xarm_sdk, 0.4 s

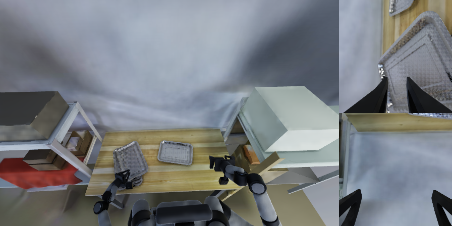R 280 -256 399, 79 0 -62, 2 100 3, 90. L 316 329 143, 79 -47 -40, -46 -1 -89, 23. Camera -53 47 1164, 68 -4 -73, -5 -100 0
right.set_servo_cartesian([279.6, -256.3, 399.1, 176.9, 51.8, 176.2])
right.set_gripper_position(846)
left.set_servo_cartesian([316.1, 329.4, 142.7, -114.2, -13.1, -115.2])
left.set_gripper_position(216)

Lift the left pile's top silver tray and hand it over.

left.set_servo_cartesian([306.2, 291.8, 116.8, -124.1, -28.9, -106.6])
left.set_gripper_position(217)
